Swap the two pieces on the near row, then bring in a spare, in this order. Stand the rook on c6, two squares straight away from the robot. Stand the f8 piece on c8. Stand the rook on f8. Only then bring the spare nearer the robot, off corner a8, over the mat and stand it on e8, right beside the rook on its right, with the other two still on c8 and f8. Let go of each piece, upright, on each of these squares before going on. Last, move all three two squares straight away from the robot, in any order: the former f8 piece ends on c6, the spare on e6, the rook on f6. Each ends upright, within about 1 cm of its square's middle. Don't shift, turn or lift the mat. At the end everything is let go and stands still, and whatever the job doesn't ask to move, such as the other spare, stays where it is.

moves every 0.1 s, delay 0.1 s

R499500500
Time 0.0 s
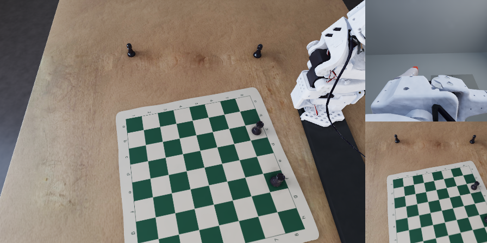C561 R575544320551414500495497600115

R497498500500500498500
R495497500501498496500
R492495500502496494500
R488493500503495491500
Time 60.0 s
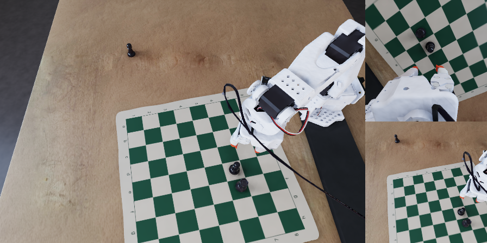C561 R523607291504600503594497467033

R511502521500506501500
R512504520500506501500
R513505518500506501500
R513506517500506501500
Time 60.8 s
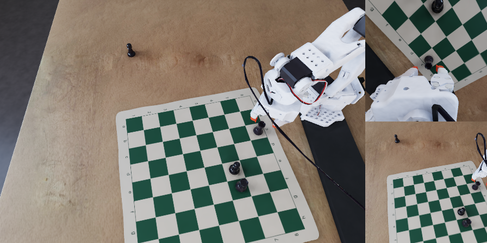C561 R536610307507600504588495454033

R498502502499502502500
R497501500
R497501500
R497501500
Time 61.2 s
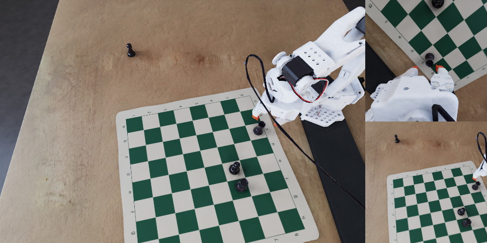C561 R537611307507600504588495452033

R497501500
R497501500
R498501500
hold
hold
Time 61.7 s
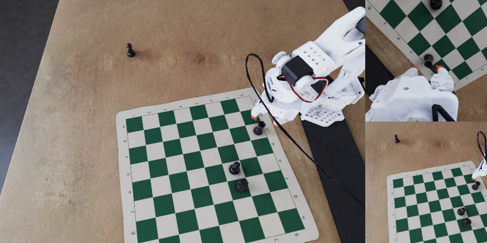C561 R536611307506600503588496452033

hold
R500503501
R501506501
R501509501
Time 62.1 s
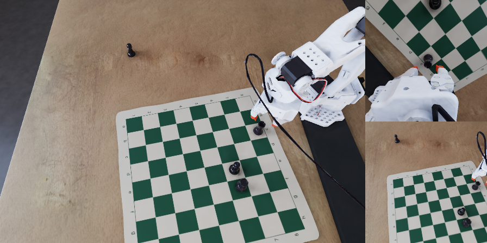C561 R536612308506600503587497451033

R500511500
R499511500499500502496
R497511501497500505500
R496506502498500504488
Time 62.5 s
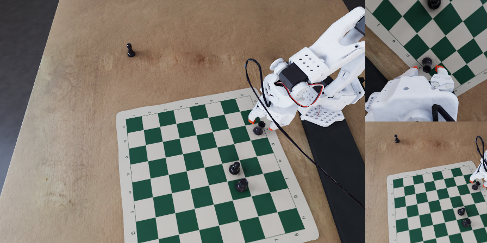C561 R535616308502600501587499451032

R495500502499500501490
R496499500500500501482
R498500500500499500486
R499500500500499500492
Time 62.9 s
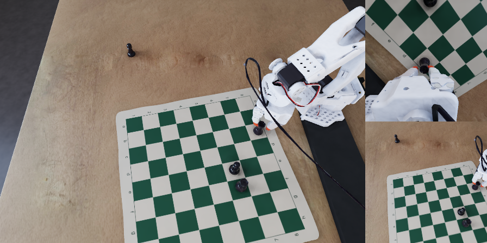C561 R535617309501600501587499450014

hold
hold
hold
R500495499500500500505
R501490500
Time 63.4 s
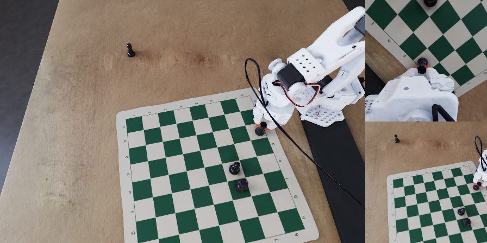C561 R534617308500600500587500450012

R493486499
R484483498501500498500
R484486498501500497500
R487488498
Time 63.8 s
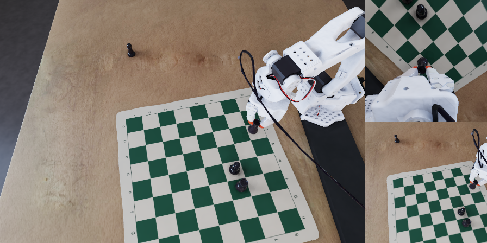C561 R529611307498600499587501450012

R495494500501500497500
R501499501501500497500
R504500502501499497500
R504500502501499497500
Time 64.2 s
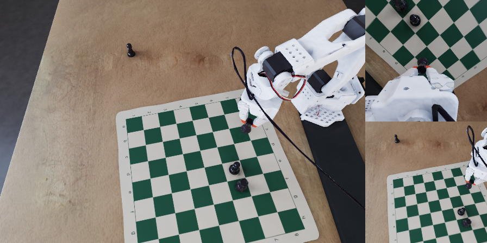C561 R525609306498600499587501451012

R504500502501500497500
R504500502501500497500
R502500501
hold
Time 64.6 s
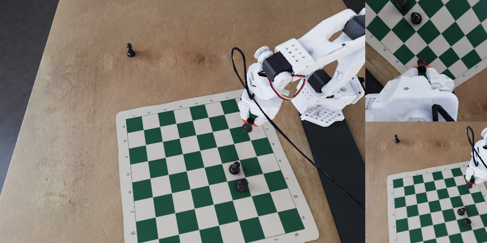C561 R526609307500600500587500451012

hold
hold
R495501498
R489502497500500501500
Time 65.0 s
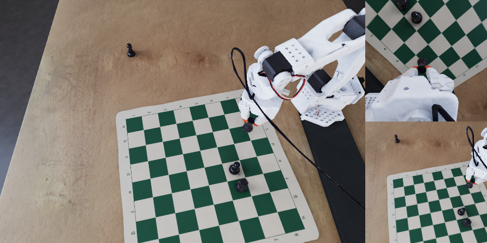C561 R526609307501600500587500451012

R491501498
R491501499
R488503498
R487504498
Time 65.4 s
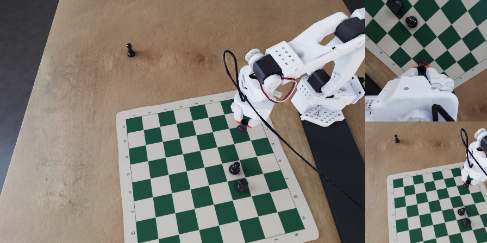C561 R522610306501600501587499451012

R488504498
R488504498
R487505498
R487506498
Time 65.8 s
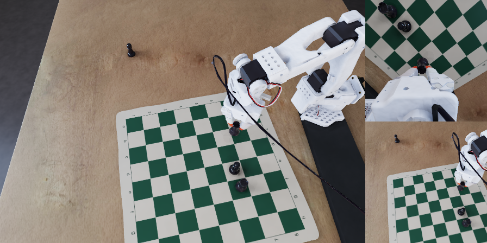C561 R519612306503600501587498451012

R487507497499500503500
R488508497499500503500
R490509498499500503500
R494509499499500502500
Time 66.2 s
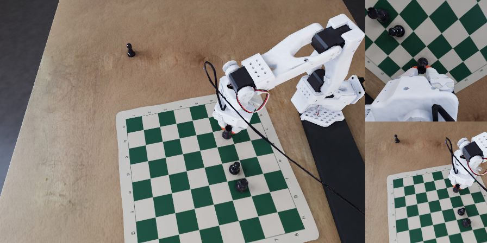C561 R515615305504600502587498451012

R498508500
R499504498499499502514
R498500496
R498499496499499503507
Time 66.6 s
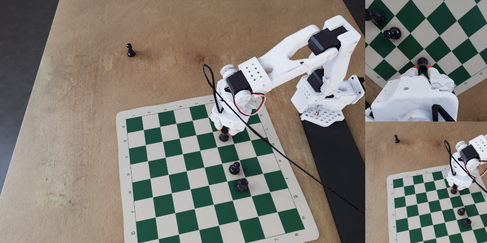C561 R514616305502600501587499451019

R499500497
R502497497499500502511
R504494496500500501512
R501487495499499502508
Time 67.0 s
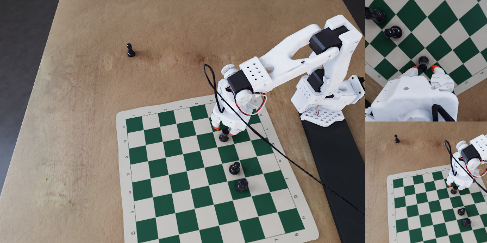C561 R515616305502600501587499451029

R498481495499499503500
R500475503
R503472512499501502500
R502476512
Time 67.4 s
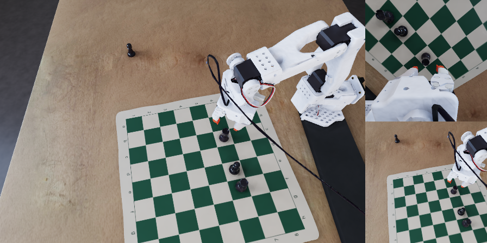C561 R516609306502600501587499452034

R502480510
R501488505
R499495501
hold
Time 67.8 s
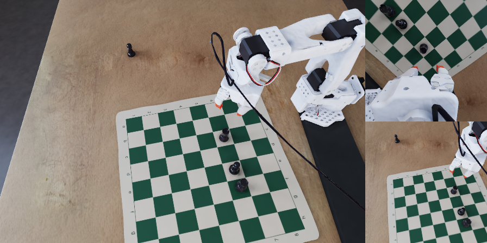C561 R517602309501600501587500451034

hold
hold
hold
hold
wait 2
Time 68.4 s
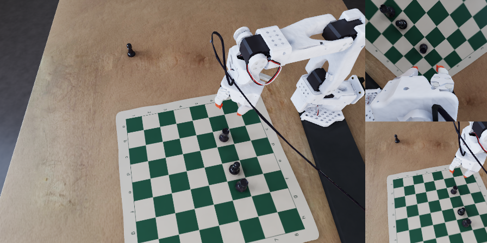C561 R517602309500600500587500451034

hold
hold
hold
hold
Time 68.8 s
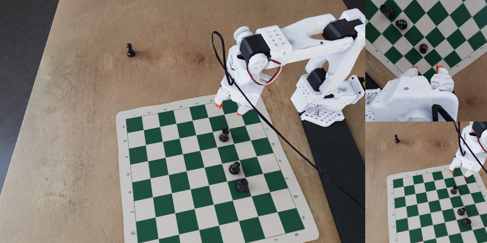C561 R517602309500600500587500451034

hold
hold
hold
hold
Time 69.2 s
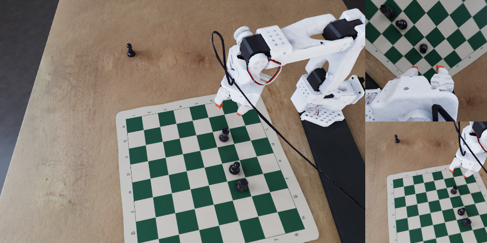C561 R517602309500600500587500451034

done
